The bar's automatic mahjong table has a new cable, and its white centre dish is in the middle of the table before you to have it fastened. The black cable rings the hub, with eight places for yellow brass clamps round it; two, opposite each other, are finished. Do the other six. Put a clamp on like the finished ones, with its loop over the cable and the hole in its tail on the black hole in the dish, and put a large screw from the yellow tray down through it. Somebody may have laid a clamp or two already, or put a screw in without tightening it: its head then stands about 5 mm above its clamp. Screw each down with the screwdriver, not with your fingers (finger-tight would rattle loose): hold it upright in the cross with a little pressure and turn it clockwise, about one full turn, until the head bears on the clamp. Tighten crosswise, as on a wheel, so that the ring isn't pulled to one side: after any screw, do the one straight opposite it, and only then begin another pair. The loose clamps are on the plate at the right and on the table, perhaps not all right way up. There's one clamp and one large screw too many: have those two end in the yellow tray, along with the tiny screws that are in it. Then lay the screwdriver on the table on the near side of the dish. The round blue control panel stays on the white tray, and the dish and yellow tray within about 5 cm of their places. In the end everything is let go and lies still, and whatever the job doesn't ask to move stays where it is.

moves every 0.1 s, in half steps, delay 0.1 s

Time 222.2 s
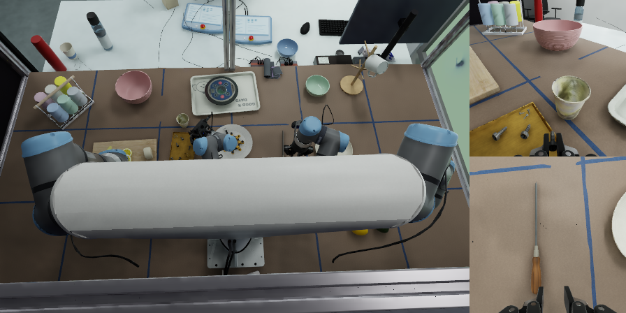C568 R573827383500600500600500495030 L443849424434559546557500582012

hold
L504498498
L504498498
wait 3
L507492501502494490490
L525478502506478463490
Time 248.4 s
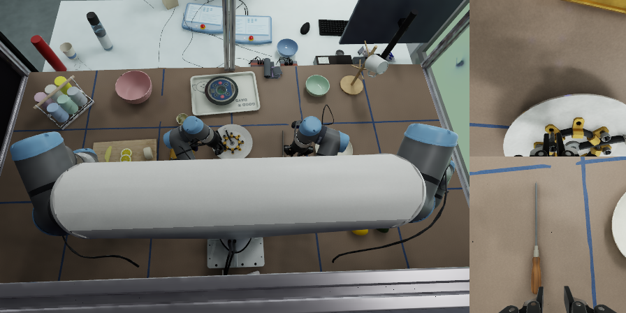C568 R573827383500600500600500495030 L489846400540591506486500599012

L502510499
L501510497
L501508497
L501506497
L501504497
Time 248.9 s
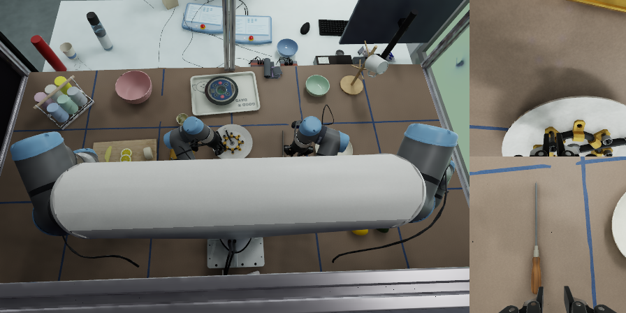C568 R573827383500600500600500495030 L489848400540591506486500599012

hold
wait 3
L500500500500500500514
L500500500500500500506
L500500500500500500506
L500500500500500500506
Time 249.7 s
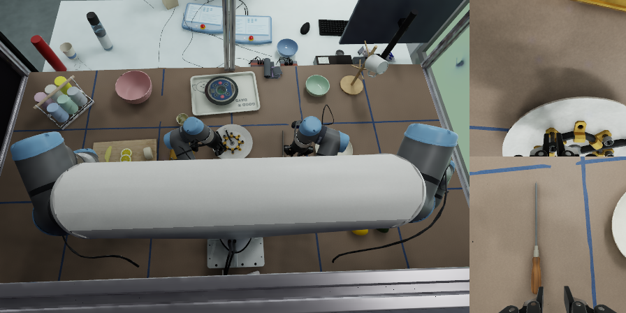C568 R573827383500600500600500495030 L489848400540591506486500599018

hold
hold
L500470500
L500440500
L483408496492492512500
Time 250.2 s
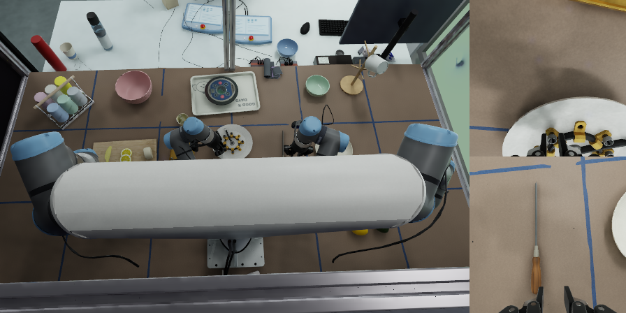C568 R573827383500600500600500495030 L489846400540591506486500599018

L462384497484486524500
L426372491477480536500
L400364487473476544500
L380358485471474548500
L402390486478478536500
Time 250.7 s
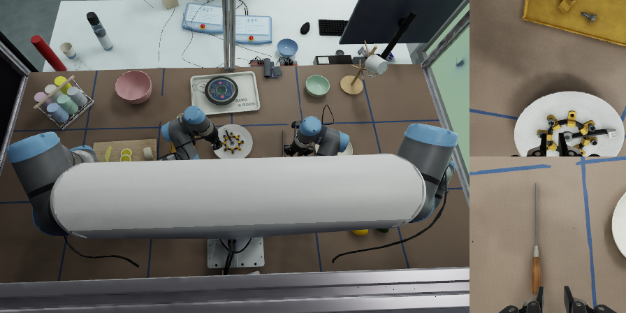C568 R573827383500600500600500495030 L480829399525597499477506597018

L395388485477478538500
L395386485477478538500
L391374484475476543500
L414398487480480535500
L441426489484486524500
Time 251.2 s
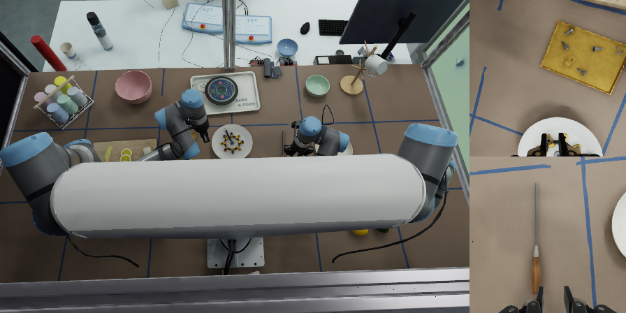C568 R573827383500600500600500495030 L464812397504599489464512592018

L466456493490492513500
L483476496496496506500
L491488500
L496492500
L498496501
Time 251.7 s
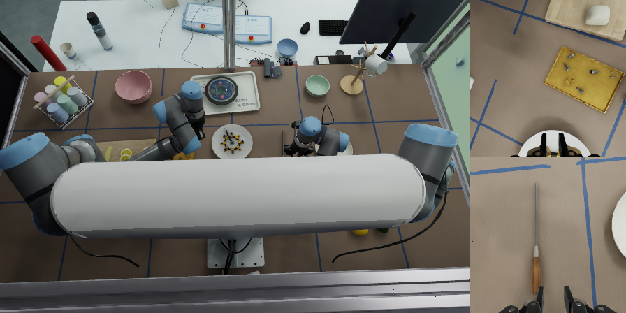C568 R573827383500600500600500495030 L460807396499599485460513591018

hold
hold
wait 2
L499510503497498503500
L491536508491494510500
L476574515484486522500
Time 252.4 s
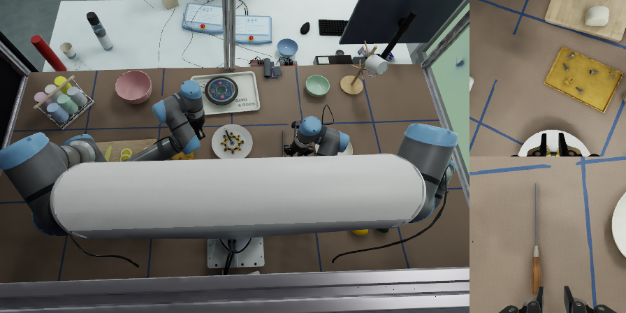C568 R573827383500600500600500495030 L460807397499599485459513590018

L459614520475478537500
L440648517468470551500
L423670509460462563500
L406678499455458572500
L395670485453456577500
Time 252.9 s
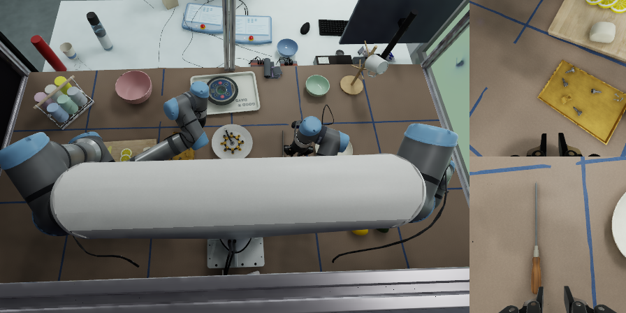C568 R573827383500600500600500495030 L452826400479593469444515581018

L391654469452456580500
L392628457455458576500
L400600450459462570500
L416572452465468561500
L436548458474478546500
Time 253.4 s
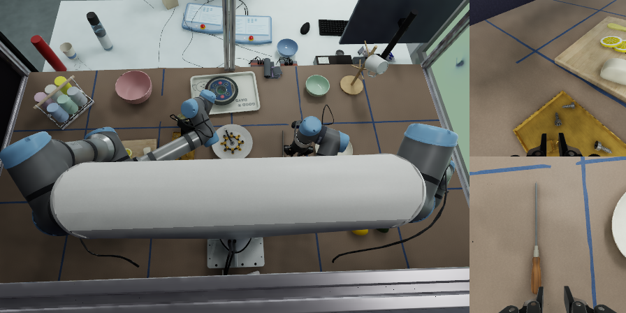C568 R573827383500600500600500495030 L436847395457570443424506564018

L459528470483486531500
L476516480488492518500
L488508488493496509500
L495504493496498506500
L499502494
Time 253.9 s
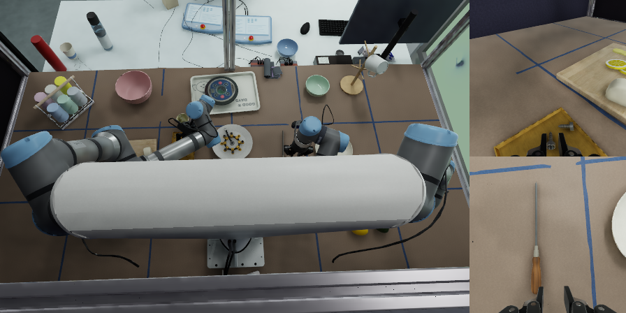C568 R573827383500600500600500495030 L431850392452559435419500559018

L500502496
L500502496
hold
hold
hold
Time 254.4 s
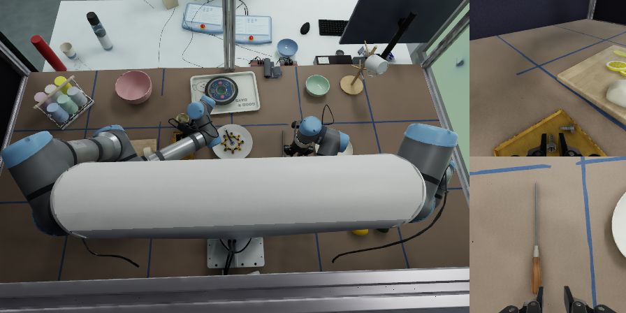C568 R573827383500600500600500495030 L431851392452558435419500559018

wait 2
L500504500501500497506
L499508498501500497506
L499512498501500497506
L496514495500500500506
L496516495
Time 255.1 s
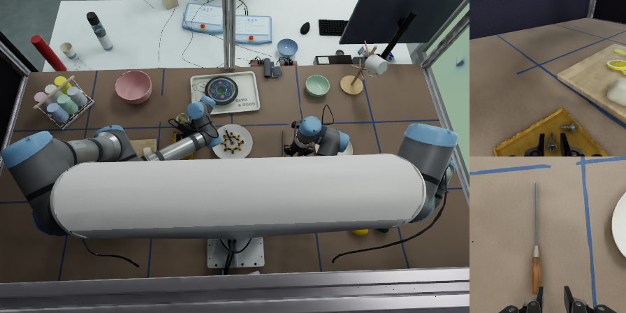C568 R573827383500600500600500495030 L431852391452559435420500559024

L494516496
L494516496
L494514496
L494512496
L494512496
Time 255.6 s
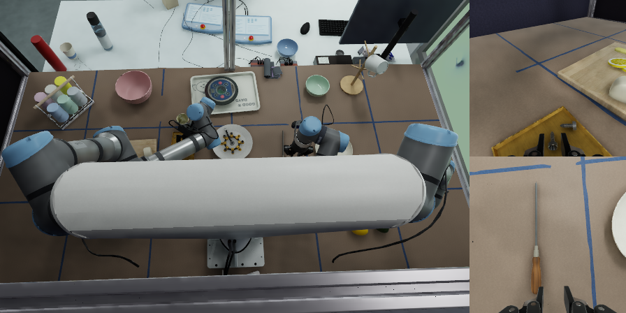C568 R573827383500600500600500495030 L431853391452559435420500559024

L494510496
L494510496
L495510498
L495510498
L497510497
